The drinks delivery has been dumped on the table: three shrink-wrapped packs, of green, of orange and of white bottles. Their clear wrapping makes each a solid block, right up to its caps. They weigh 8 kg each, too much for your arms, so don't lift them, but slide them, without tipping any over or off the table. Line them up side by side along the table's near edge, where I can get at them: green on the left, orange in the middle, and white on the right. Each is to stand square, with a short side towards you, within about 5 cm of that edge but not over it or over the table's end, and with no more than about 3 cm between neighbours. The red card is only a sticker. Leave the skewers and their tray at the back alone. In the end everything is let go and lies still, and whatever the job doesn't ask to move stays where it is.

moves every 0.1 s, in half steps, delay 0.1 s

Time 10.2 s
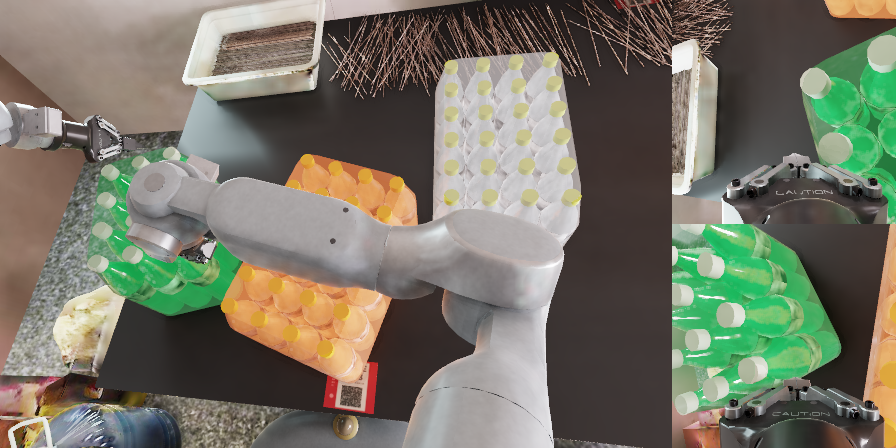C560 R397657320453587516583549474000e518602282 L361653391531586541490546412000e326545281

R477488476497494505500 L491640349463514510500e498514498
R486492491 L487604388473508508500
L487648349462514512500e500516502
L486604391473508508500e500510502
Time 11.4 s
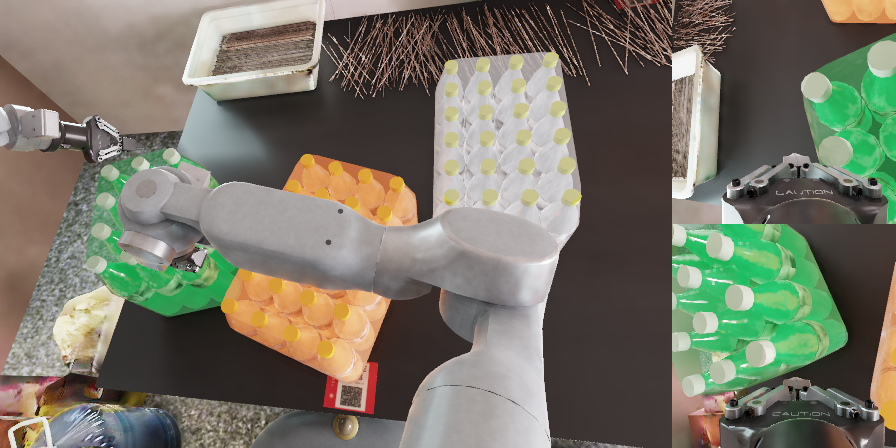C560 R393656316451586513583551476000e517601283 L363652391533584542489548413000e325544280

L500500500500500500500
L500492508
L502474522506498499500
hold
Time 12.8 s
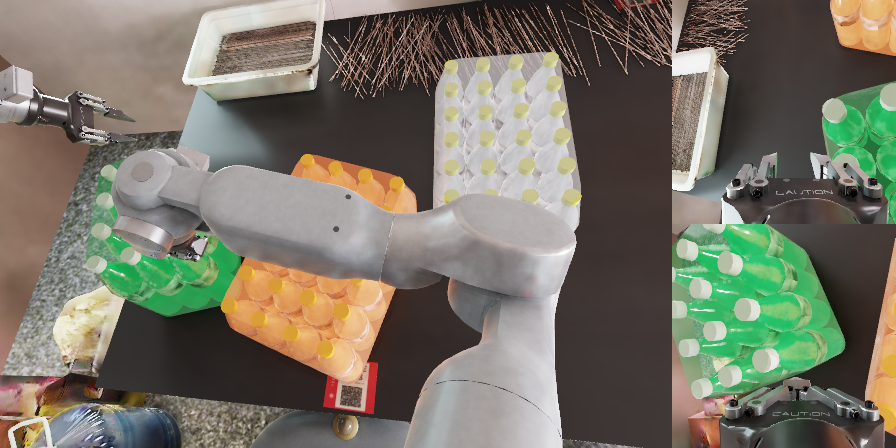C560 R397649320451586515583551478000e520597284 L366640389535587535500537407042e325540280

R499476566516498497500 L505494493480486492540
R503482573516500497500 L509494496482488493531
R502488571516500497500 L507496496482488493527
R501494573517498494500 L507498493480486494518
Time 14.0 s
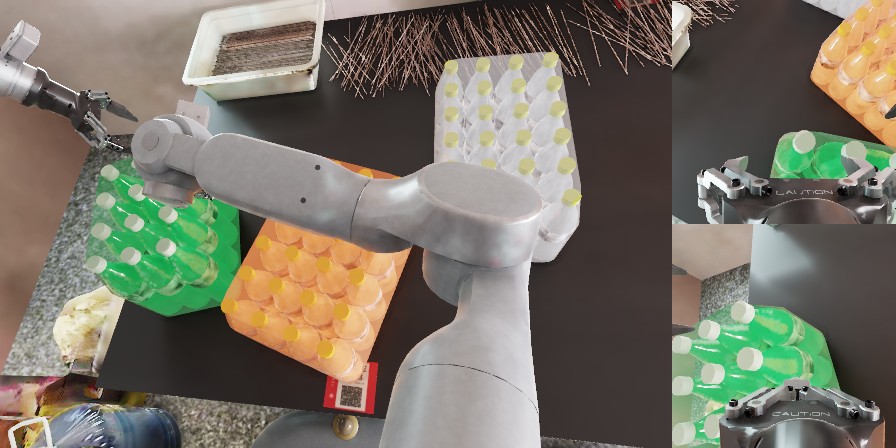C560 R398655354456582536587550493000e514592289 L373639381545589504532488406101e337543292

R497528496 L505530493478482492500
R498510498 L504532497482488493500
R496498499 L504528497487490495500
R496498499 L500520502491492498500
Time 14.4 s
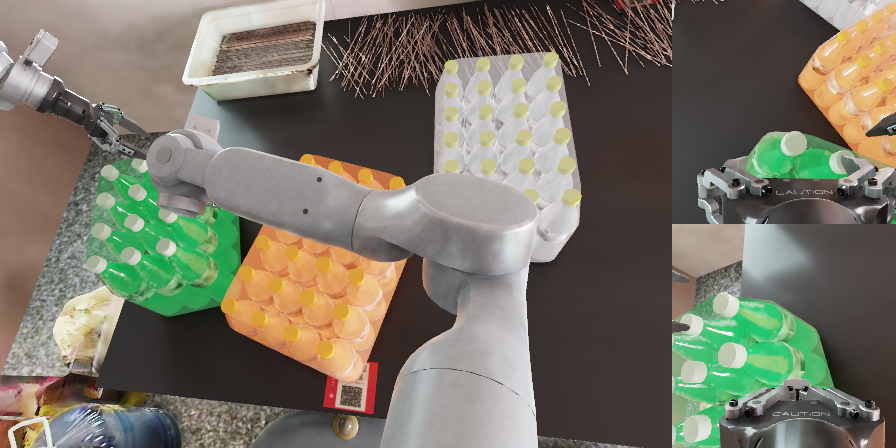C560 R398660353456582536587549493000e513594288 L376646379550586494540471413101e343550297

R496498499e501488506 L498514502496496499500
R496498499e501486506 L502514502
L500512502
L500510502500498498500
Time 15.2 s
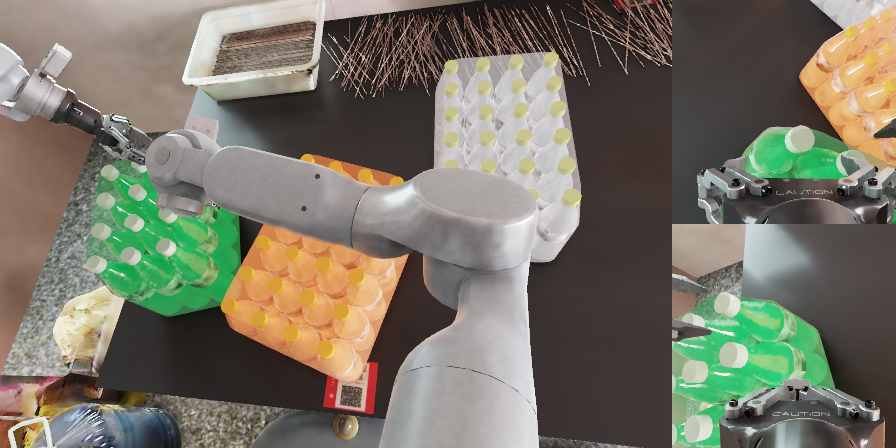C560 R398660353456582536587549493000e513593289 L376652378552585492542467416101e346555299

L499498504
L499496504
L499496504
hold
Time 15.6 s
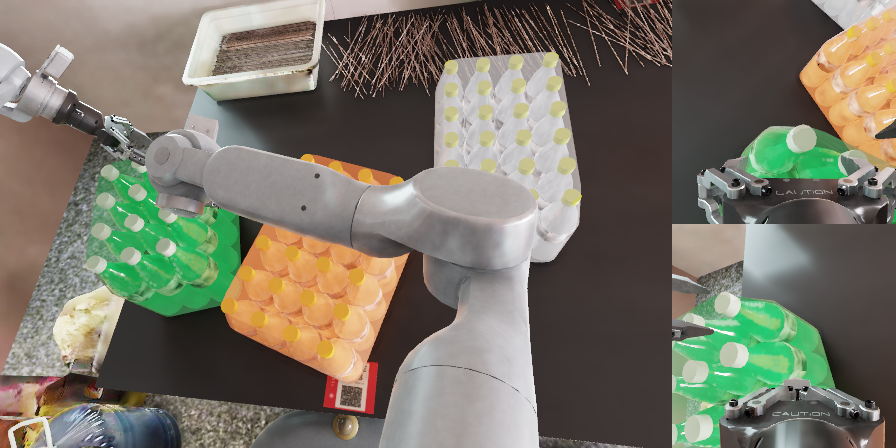C560 R398660353456582536587549493000e513593289 L376652379552585492543466416101e346556300

hold
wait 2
L506498489502500500500
R498502500 L510500478
R485506505502498500500 L514506469498502498500
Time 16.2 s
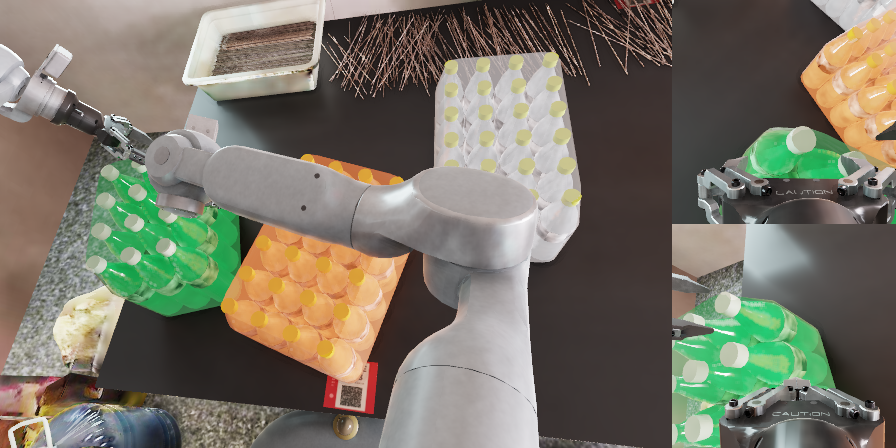C560 R397660353456582536587549493000e513593289 L376652378552585494543467416101e345555299

R473508508 L518514468493504497500
R471504500500496502500 L515512472491504498500
R476496493501496504500 L516510468491506496500
R483498487 L516510460489506496500
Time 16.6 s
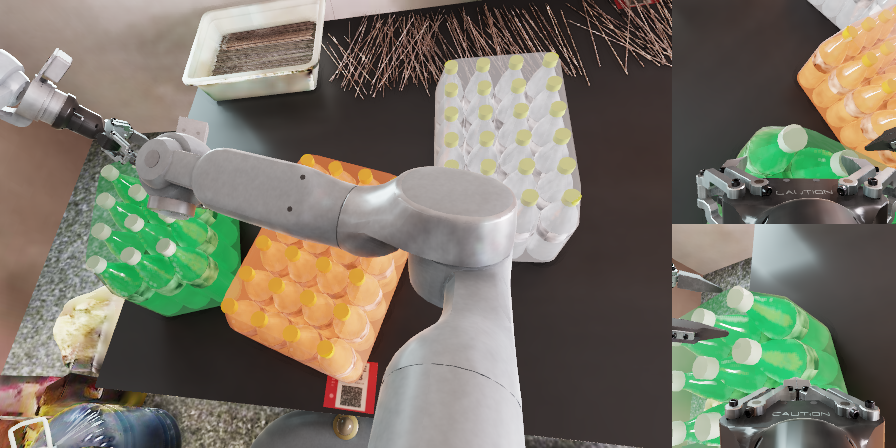C560 R392660353454581536586551495000e510593290 L377652376552585493543467416102e342554297

R479502480498498502500 L517510454489506496500
R482502473498500502500 L518508447489508496500
R483498469 L515508444489508496500
R484494460500500502500 L515514432489510498500e483482487
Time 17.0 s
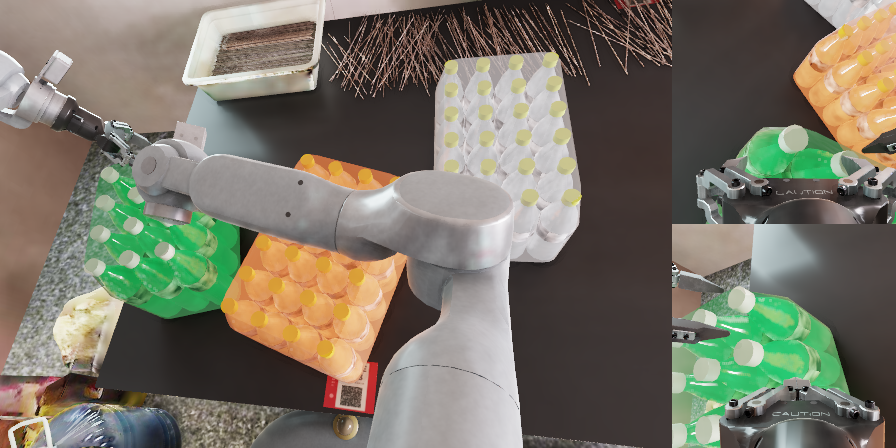C560 R392661352455581537586551494000e510594289 L378652375553585492542466416102e341553296

R482494455498502502500 L513514426489512496500e481480486
R484492454499502504500 L517518413487514497500e476478481
R481494447499502504500 L510516410487512498500
R482494451 L509520416487512498500
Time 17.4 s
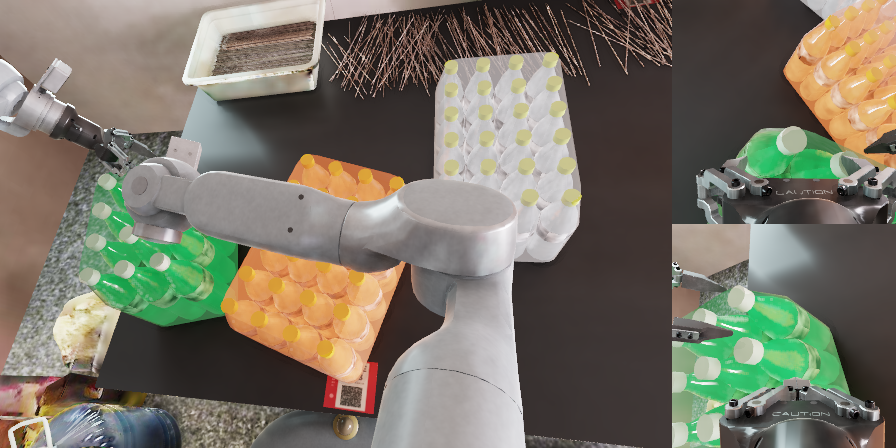C560 R391660345456581538586551491000e510596288 L378653368553584490538466414102e338550294

R482492453500502502500 L507518423489512498500
R480492453500496502500 L503512424489512498500
R478492451500490502500 L500510422489510498500
R478490453500488502500 L498508423487510498500
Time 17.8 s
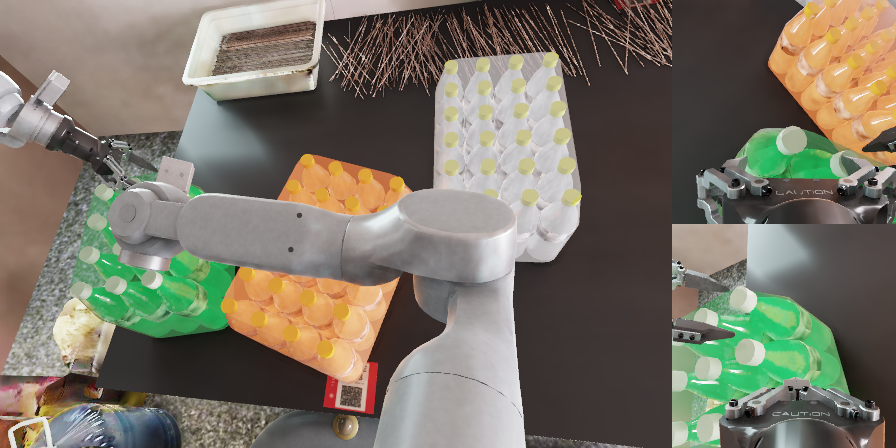C560 R390660337457581539586550490000e511597287 L378653361552584487534466412102e334547290

R475490450501488504500 L499510404487514498500e469482470
R474492444499488504500 L495514397485512499500e469482468
R474492442499488504500 L491518398485510499500e469486468
R474490444499490504500 L493520407485508499500e474492475
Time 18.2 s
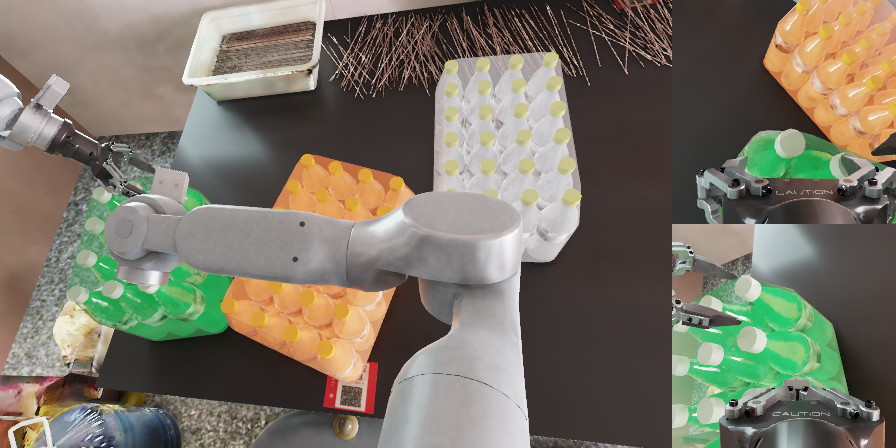C560 R389660332456581538586550494000e512598287 L379653362552585489532469411102e332546289

R478490462499492504500 L486528354477514499500e457484458
R476488464497492505500 L490528410484506499500
R482490471499494504500 L492534379476510501500e474496475
R482490471499494504500 L480532402480506502500e479498478
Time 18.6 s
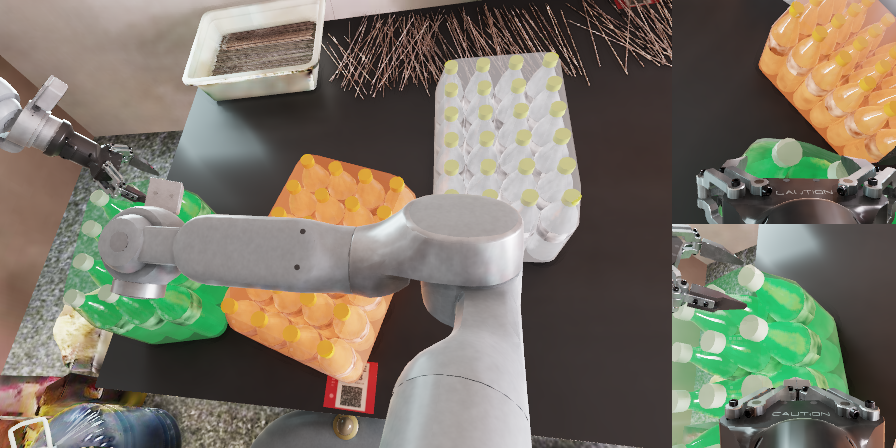C560 R388659327454581536586550496000e512598286 L380652358552584487529468410102e331545288

R482490473499494504500 L479532400480506502500e477498476
R482490471499494504500 L480528410482506502500e479498480
R483488475499494504500 L466552354472510504500e464498465
R480490473499494504500 L475540409482504504500
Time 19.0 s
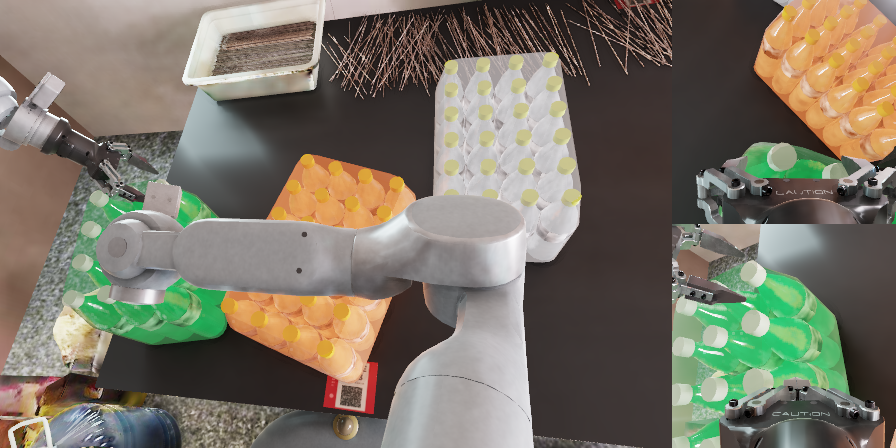C560 R388658324454581536586551497000e513598286 L381650358553584488528469409102e331544287

R486492480 L473552377475508505500e477502476
R486490480 L475548409480504504500
R487492484 L466564374473506508500e479506478
R486492482 L471550410479504506500
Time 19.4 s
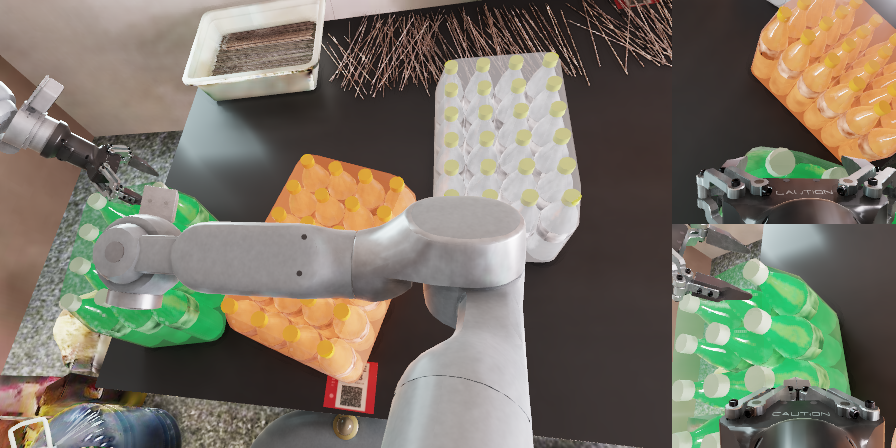C560 R387658322453581535586551498000e513598286 L382649356554583488526470408102e330544286

R489494488 L463564379473506508500e482504481
R490494490 L469548417481502506500
R493496493 L459568382473504510500e482504483
R493494493 L469552417479502506500
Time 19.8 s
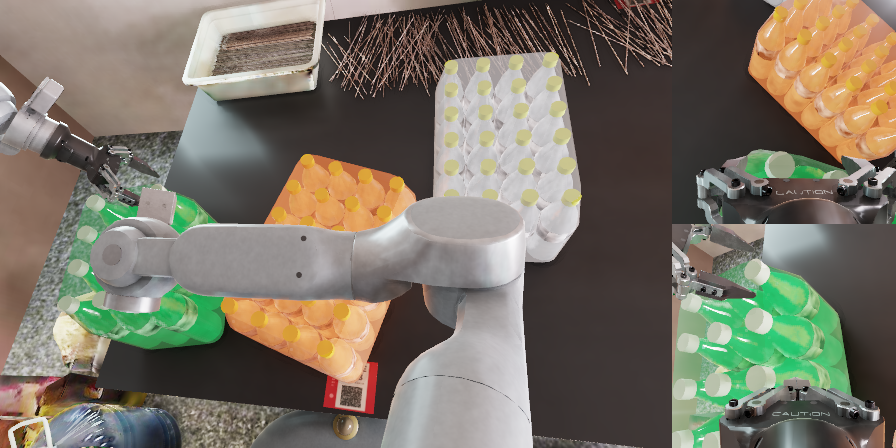C560 R386657321452581535586552498000e513599286 L382649356554583488525470408102e329543285

R493494493 L455576379471504510500e482506483
R500500500500500500500 L500500500500500500500
L500500500500500500500
L500496510
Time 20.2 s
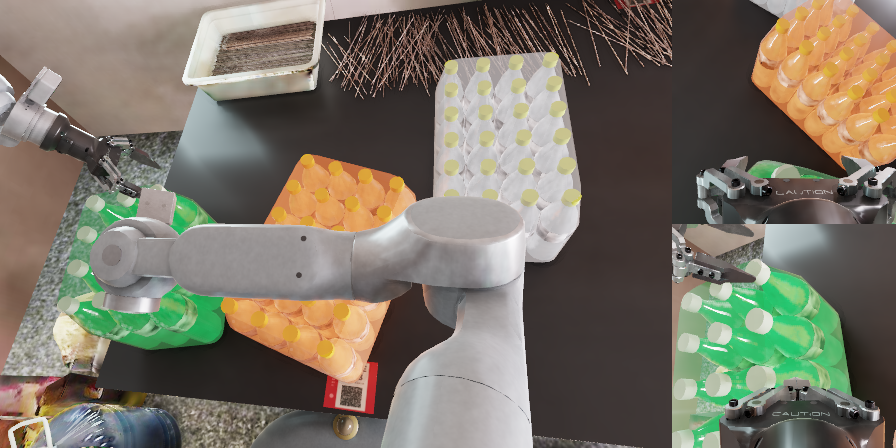C560 R386657321452581535586552498000e513599286 L383648356555583487524470408102e330543286

L507482523506500499500
L499500504
hold
hold
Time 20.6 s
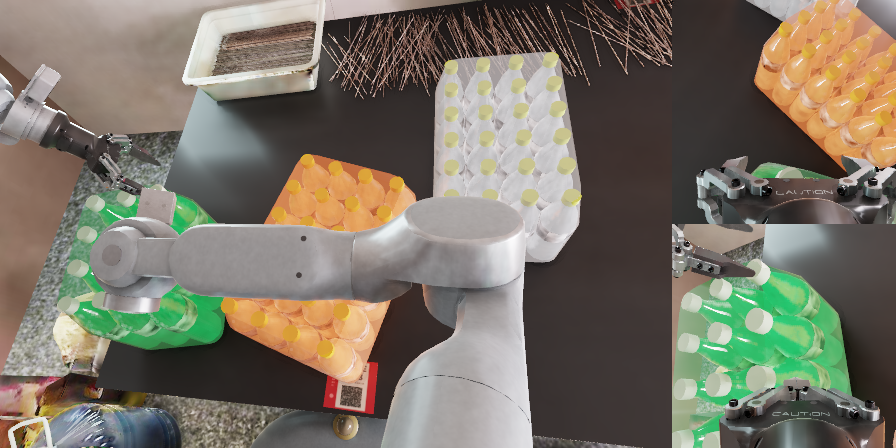C560 R386657321452581535586552498000e513599286 L384646358555583489525471407102e330543286

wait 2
L473514495495494505500
R499498496 L445526493491488508500
R499498494 L439528492489488508500
R499498494 L444522495491490508500
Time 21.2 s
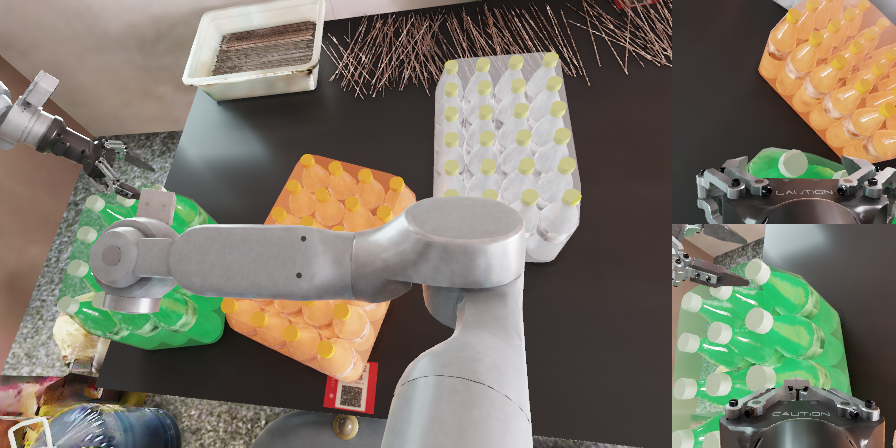C560 R386657321452581535586552498000e513599286 L378649357553584488530469410102e330544286

R499498494 L472510492497494505500
R499498494 L488504482
R498498492 L499502474496502499500
R499498494 L500504471491502498500
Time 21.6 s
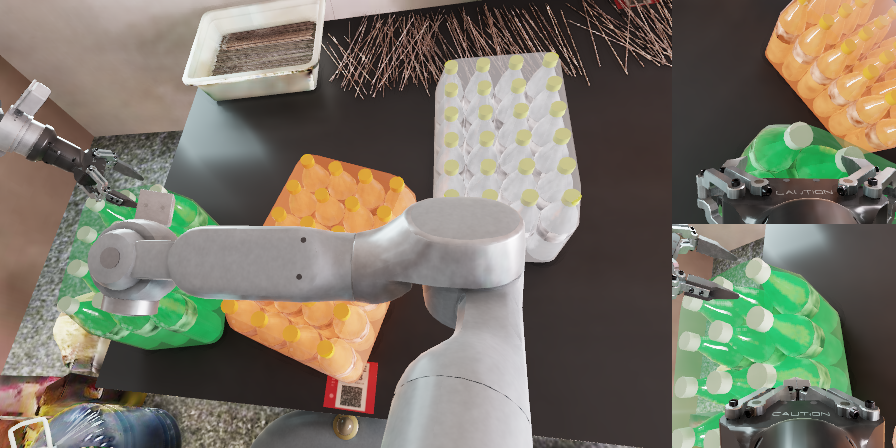C560 R386657320452581535586551498000e513599286 L372652355551585488534467412102e329544285

R497498496 L501504475491502498500
L500506471491504496500
R491502486501496504500 L503506463489504496500
R483504477501494506500 L505508454489504498500
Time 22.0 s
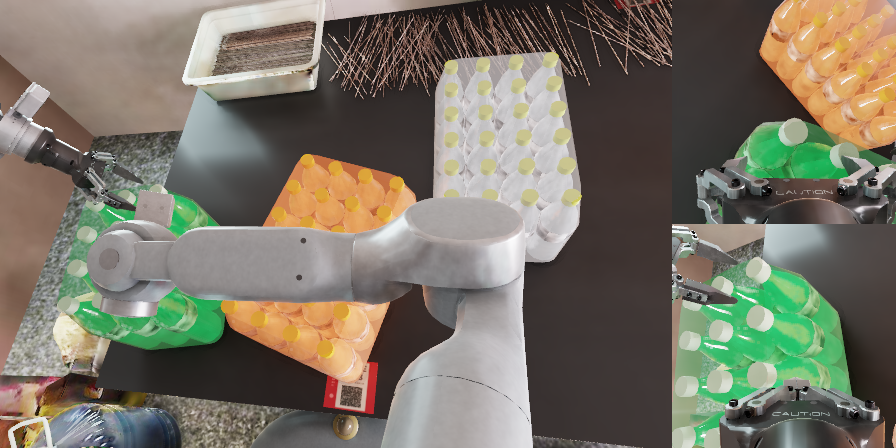C560 R386657320452580535586552498000e513599286 L372651354552584486532465412102e328544284

R481502467499492504500 L504508448489506498500
R482498461498492502500 L505508446489508498500
R485496464498492502500 L503508444489508498500
R485496466500494502500 L499508443489508498500
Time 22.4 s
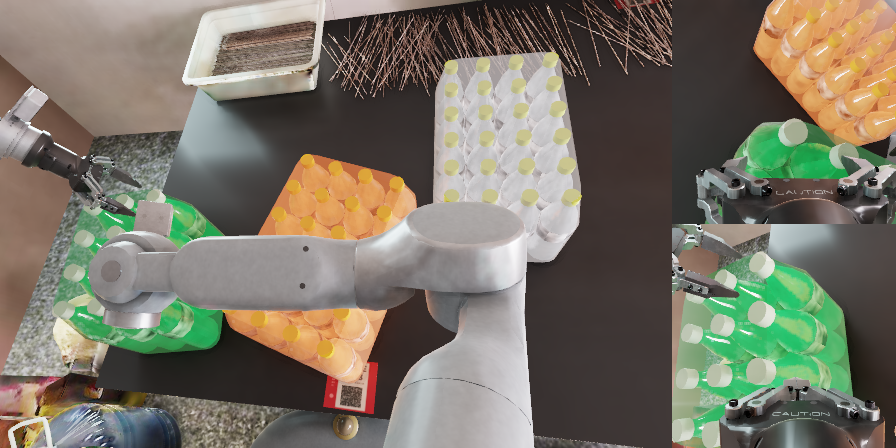C560 R385657316450580533585553501000e513600285 L371651351552584484530465411102e327544283

R483496469500494502500 L499508443491508498500
R484496471500494500500 L497508444491508498500
R486496472500494500500 L499508443489508498500e494486491
R486494470500494500500 L501508445490508500500e496486493
